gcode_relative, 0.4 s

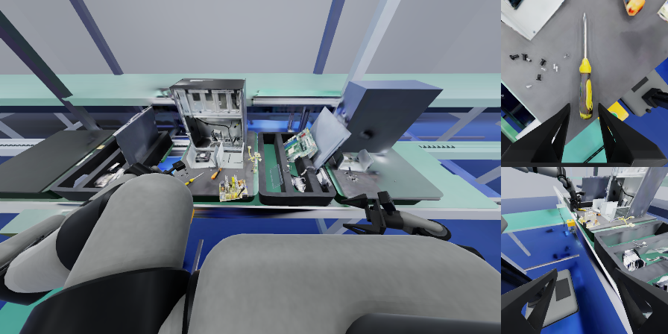R 291 -266 137, 32 88 -34, 94 -34 0, 90. L 482 430 26, 28 -26 -92, -67 -74 0, 46. Base. Camera 63 62 602, 70 1 -72, 1 -100 -1

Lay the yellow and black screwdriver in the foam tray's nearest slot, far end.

T1 G91 G1 X0.0 Y0.0 Z0.0 A0.0 B0.0 C0.0 S89.4
T2 G91 G1 X1.8 Y-1.3 Z-4.1 A0.0 B0.0 C0.0 S43.4
